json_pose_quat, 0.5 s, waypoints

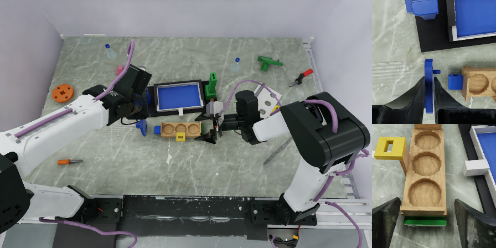R 278 -40 28, -1 97 -24, 100 1 2, 71. L 312 155 93, 53 -1 -85, 1 -100 2, 10. Camera 1 -1 720, 39 1 -92, 1 -100 0
{"right": {"position": [0.278, -0.040, 0.028], "rotation": [0.432, -0.550, -0.565, -0.439], "gripper": 0.071}, "left": {"position": [0.312, 0.155, 0.093], "rotation": [0.007, 0.961, 0.005, 0.275], "gripper": 0.010}}

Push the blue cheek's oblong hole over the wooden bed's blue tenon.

{"right": {"position": [0.275, -0.041, 0.025], "rotation": [0.431, -0.558, -0.562, -0.432], "gripper": 0.072}, "left": {"position": [0.311, 0.155, 0.093], "rotation": [0.006, 0.960, 0.007, 0.279], "gripper": 0.000}}
